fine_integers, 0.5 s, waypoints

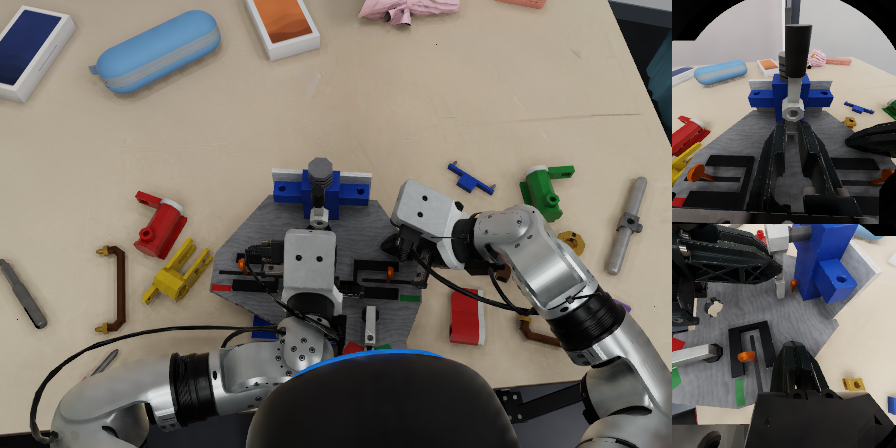R 318 -75 82, 33 68 -65, 91 -42 2, 0. L 331 9 116, 95 -17 -26, -18 -98 0, 12. Camera 37 23 696, 46 -5 -89, -11 -99 0
31838,-7495,8204,-21147,-13687,-9904,0,33087,856,11640,23981,-2170,18429,1151

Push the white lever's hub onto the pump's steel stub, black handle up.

31578,-7512,7421,-21343,-13537,-9553,40,33398,853,11643,24004,-2109,18367,0
